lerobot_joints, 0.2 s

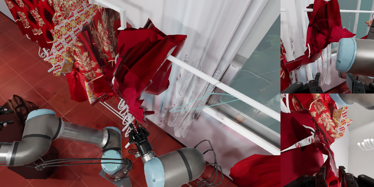R joints 138 -64 144 -272 -83 30, 210 226 1431, 56 80 23, -78 42 46, 30. L joints 36 -133 -15 -189 77 -5, -91 705 1598, 70 -60 -38, -65 -76 0, 54. Camera -127 -2 2360, 48 26 -83, 48 -88 0
{"right_j1.pos": 137.5, "right_j2.pos": -64.5, "right_j3.pos": 143.8, "right_j4.pos": -272.2, "right_j5.pos": -82.7, "right_j6.pos": 30.3, "right_grip.pos": 34, "left_j1.pos": 36.0, "left_j2.pos": -133.1, "left_j3.pos": -15.3, "left_j4.pos": -188.9, "left_j5.pos": 77.4, "left_j6.pos": -5.2, "left_grip.pos": 62}

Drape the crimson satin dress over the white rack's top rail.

{"right_j1.pos": 132.9, "right_j2.pos": -59.3, "right_j3.pos": 142.7, "right_j4.pos": -277.9, "right_j5.pos": -77.9, "right_j6.pos": 29.5, "right_grip.pos": 0, "left_j1.pos": 36.0, "left_j2.pos": -133.1, "left_j3.pos": -15.3, "left_j4.pos": -188.9, "left_j5.pos": 77.4, "left_j6.pos": -5.2, "left_grip.pos": 62}
